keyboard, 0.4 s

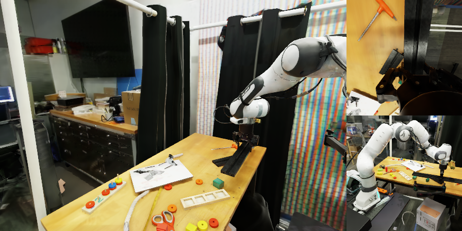R 407 445 918, 0 100 2, 81 1 -59, 63. Camera 539, -1 24 97, 100 3 0

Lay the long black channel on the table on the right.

> d29 f22 w21 q2 x40
